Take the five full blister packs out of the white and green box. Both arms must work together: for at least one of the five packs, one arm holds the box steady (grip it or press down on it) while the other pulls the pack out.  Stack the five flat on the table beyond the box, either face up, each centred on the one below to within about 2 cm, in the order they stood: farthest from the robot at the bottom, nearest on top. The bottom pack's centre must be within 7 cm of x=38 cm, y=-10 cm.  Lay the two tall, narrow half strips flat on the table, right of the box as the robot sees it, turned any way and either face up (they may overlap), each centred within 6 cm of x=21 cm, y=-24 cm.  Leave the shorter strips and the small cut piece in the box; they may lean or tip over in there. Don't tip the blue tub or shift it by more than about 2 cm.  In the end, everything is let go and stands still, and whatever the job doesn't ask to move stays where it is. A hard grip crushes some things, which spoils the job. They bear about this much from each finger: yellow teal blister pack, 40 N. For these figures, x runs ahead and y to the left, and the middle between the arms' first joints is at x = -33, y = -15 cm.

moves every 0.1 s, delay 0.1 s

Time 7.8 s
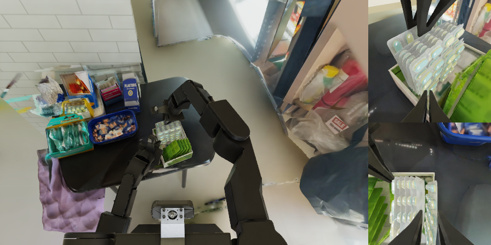C563 R483764382459590485467501594019e544693338 L478772362542547578588500453002e426766256

R498502501 L499503498
R498500501 L499503498
R496499500 L499503498
R496500500 L499503498
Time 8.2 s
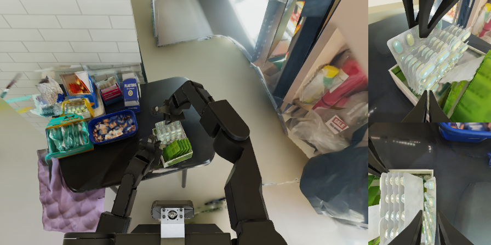C563 R483764382459590485467501594019e543693338 L478772362542547578588500453002e426766256

R495499500 L499503498
R496499500 L499503498
R496498500 L499503498
R498497501 L499503498
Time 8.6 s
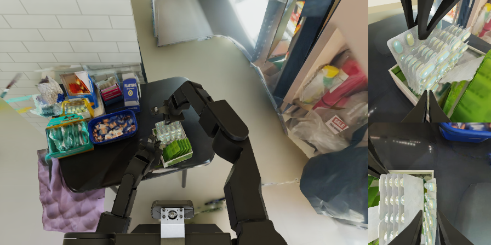C563 R483765382459590485466501594019e543693338 L478772362542547578588500453002e426766256

R499498501 L499503498
R499498501 L499503498
L499503498
L499503498
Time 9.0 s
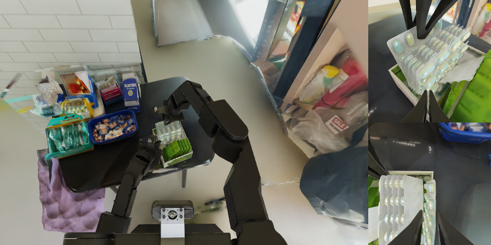C563 R482765382459590485466500594019e542693338 L478772362542547578588500453002e426766256

L499503498
R500499499500500500495 L499504498
R501499498500500500495 L499504498
R500499497 L499505498
R502500497 L499506498
R504501497499501501492 L499506498
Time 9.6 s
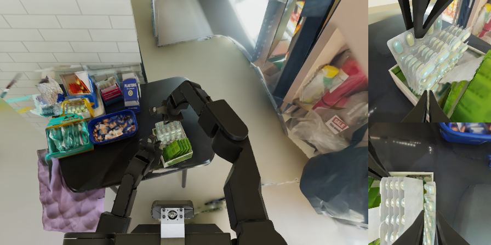C563 R481764381461591485465500594014e542693338 L478772362542546578588500453002e426766256

R506501499499501501492e507497501 L499506498
R508497503e502491502 L499506498
R513496508500500497500 L499506498
R510483510 L499505498
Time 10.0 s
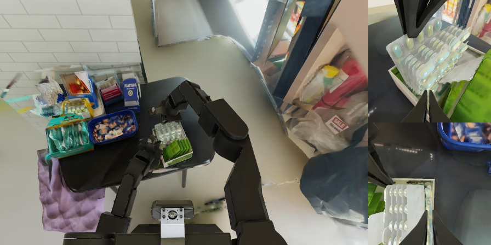C563 R481762381458589483465501594005e542691339 L478772362542546578588500453002e426766255

R507476509501502498500 L499505498
R503468506501501500507 L499506498
R503463506 L499506498
R506459507 L499506498
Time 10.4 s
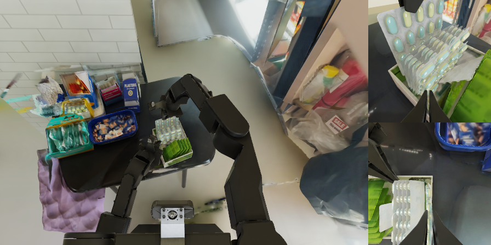C563 R480752382460590483465502594005e542685339 L478772362542546578588500453002e426766255

R510459508 L499506498
R506469519501509505500e511480501 L499505498
R502480529501517511500e509490500 L499505498
R508498527494523513500 L499505498
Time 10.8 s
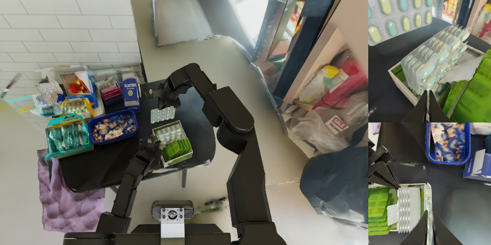C563 R476737387449585489475498597005e545680340 L478772362542546578588500453002e426766255

R517507522488525514500 L499505498
R523517518485527514500 L499505498
R522522512483526514500 L499505499
R520517506483523515500 L499505499
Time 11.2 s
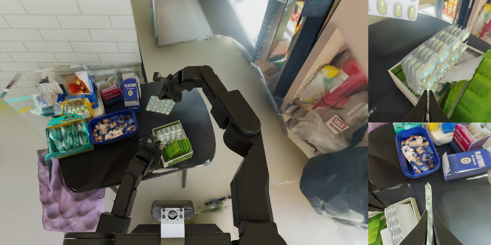C563 R480738397431572498511514598005e553686339 L478772362542546578588500453002e426766255

R514510505484523516500 L499505499
R514511503484523515500 L499506498
R516514502483522515500 L499505498
R516516502484522516500e530541481 L499505499
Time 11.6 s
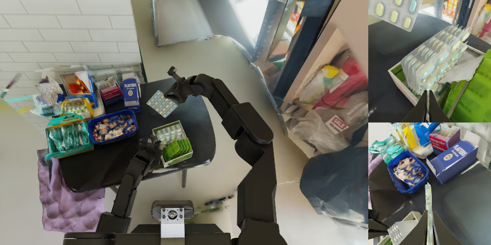C563 R484740401418556510538540584005e565699335 L478772362542546578588500453002e426766255

R515517504484523516500e526542480 L499505499
R516520503484523517500 L499505498
R517522504485523516500 L499505499
R519525505485524515500 L499506498
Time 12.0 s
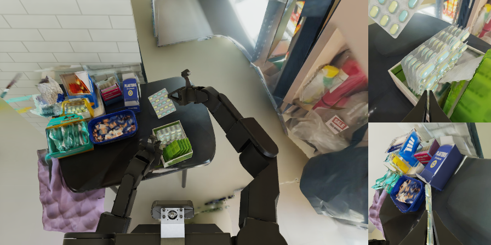C563 R487747405414541530551565556005e571712328 L478772362542546578588500453002e426766255

R519528505485524515500 L499505499
R519535505486524515500 L499505498
R519538506486524516500 L499505499
R517542506485524516500 L499505498
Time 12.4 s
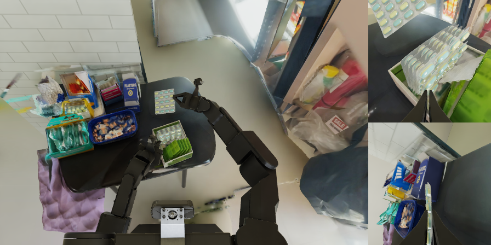C563 R494757410421530553549584524005e572724322 L478772362542546578588500453002e426766255

R513544506484524516500 L499505499
R510546506484524516500e477535481 L499505498
R512547507485525516500e474533482 L499505498
R509538502490516510500 L499505498
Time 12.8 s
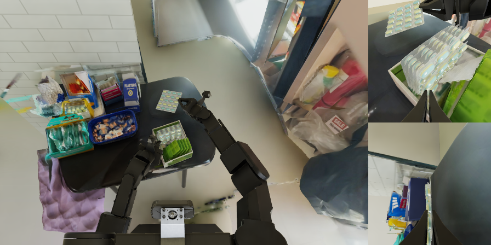C563 R499771415438526574531595493005e567734316 L478772362542546578588500453002e426766255

R505530496494505503500 L499505499
R506518498 L499505499
R504515498 L499505499
R501509498498500500521 L499505498
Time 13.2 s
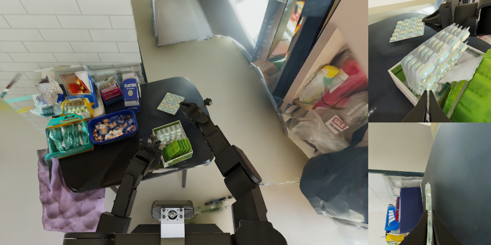C563 R500779415441528575529595487005e563738315 L478772362542546578588500453002e426766255

R500506497498500499521 L499505498
R501504497498500498531 L499505499
R501502497498499497520 L499505499
R501500498500499498511 L499505498
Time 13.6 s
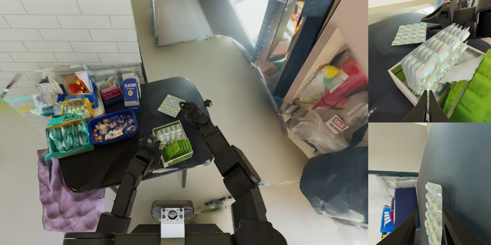C563 R500781414442532575531594484041e562738315 L478772362542546578588500453002e426766255

R502498499 L499505498
R503500499 L499505499
R504500499 L499505499
R504500499 L499505498
R503500499 L499506498
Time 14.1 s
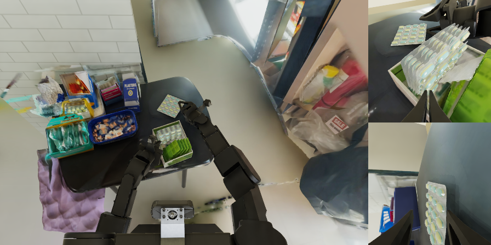C563 R499780414441532575531594485042e562738315 L478772362542546578588500453002e426766255

R504502499 L499506498
R505503499 L499505498
R505503500 L499505498
R504502500 L499505499
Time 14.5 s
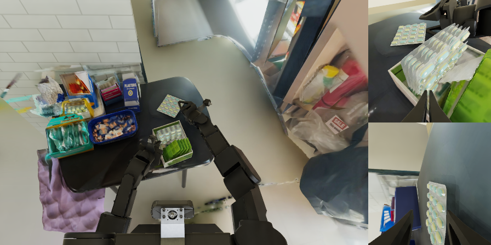C563 R500780414441532575532594485042e563738315 L478772362542546578588500453002e426766255

R502502500 L499505499
L499505499
L499506498
R500501500497500494500 L499505498
R500501500494500489500 L499505498
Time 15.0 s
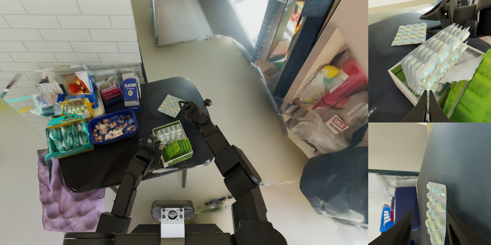C563 R501783414443537574535592481042e563737315 L478772362542546578588500453002e426766255

R500494501494499484500 L499505499
R502494501493499480500 L499505498
R506492498494499483500 L499505499
R509490497495499487500 L499505498
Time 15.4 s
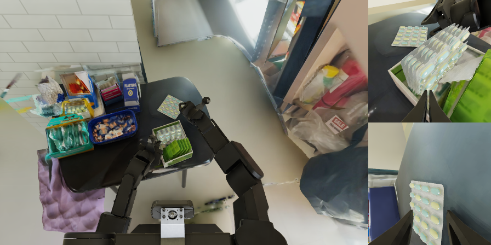C563 R502783412455558568557577471042e566732318 L478772362542546578588500453002e426766255

R511474495503488489500 L499505498
R509455496509477490500 L499505499
R506452495512473490500 L499505498
R498457494513472490500e524477505 L499505499
